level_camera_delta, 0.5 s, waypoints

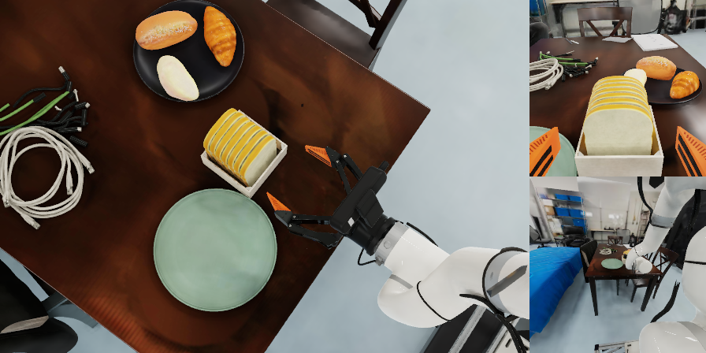R 36 1284 338, -78 17 61, 62 0 79, 120. Camera 1429, 0 97 25, 100 0 0

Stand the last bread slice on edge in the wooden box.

done
